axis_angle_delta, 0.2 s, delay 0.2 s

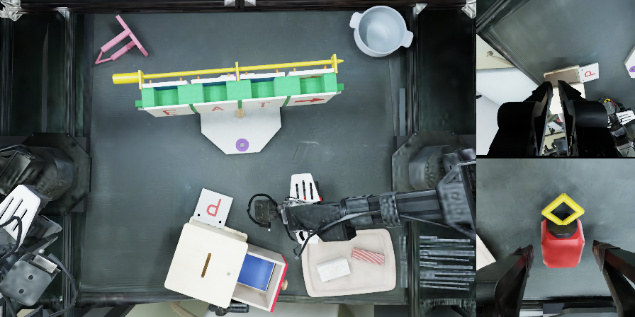R -73 -180 28, 2 -31 -95, 100 8 0, 55. L -96 306 298, -15 -23 -96, 84 -54 0, 5. Camera 4 -9 862, 4 1 -100, 0 -100 -1

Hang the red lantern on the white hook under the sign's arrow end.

right position: 0.0 -0.1 -0.3; rotation: -0.98 -0.07 -0.17 0.6; gripper: 5.6
left position: -0.3 0.0 -0.8; rotation: 0.92 -0.36 -0.15 2.2; gripper: 0.5
